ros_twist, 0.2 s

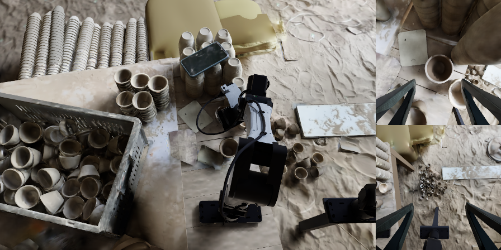R 274 -247 296, 47 2 -88, 1 -100 -2, 98. L 321 194 76, 41 25 -87, 50 -87 -1, 83. Camera -140 333 914, 45 1 -89, -1 -100 -2

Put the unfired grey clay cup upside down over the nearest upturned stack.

right_twist: {linear: {x: 0.000, y: 0.000, z: 0.000}, angular: {x: 0.00, y: 0.00, z: 0.00}}
right_gripper: {position: 0.098}
left_twist: {linear: {x: 0.028, y: 0.006, z: -0.068}, angular: {x: 0.01, y: 0.01, z: 0.01}}
left_gripper: {position: 0.082}
